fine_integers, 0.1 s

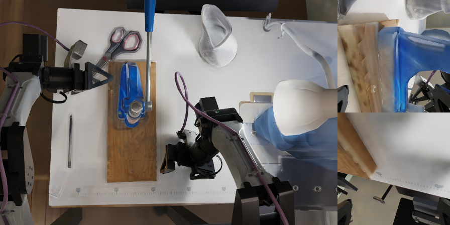R 187 -129 59, -46 40 -79, -21 -92 -34, 87. L 434 74 67, 6 -91 -40, -8 -40 91, 87. Camera 212 26 1004, 14 -14 -98, -2 -99 14
18708,-12925,5908,-26448,1647,7229,8718,43416,7398,6743,19825,-363,1109,8698

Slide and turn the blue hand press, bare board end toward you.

17806,-13691,6893,-26414,1620,7621,8960,42973,8127,8963,19748,-593,1318,8922
